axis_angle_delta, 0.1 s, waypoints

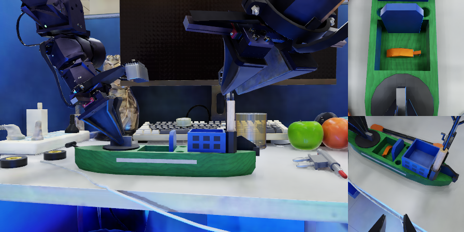R 256 -83 131, 75 30 -58, 38 -93 0, 17. L 419 77 58, -5 -56 -83, -100 9 0, 8. Camera -33 -16 111, 100 0 -4, 0 -100 0

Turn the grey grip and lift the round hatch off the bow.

right position: 0.0 0.0 0.1; rotation: -0.04 0.60 0.80 0.5; gripper: 1.6
left position: -0.3 -0.1 0.0; rotation: -0.44 0.52 -0.74 1.0; gripper: 0.0
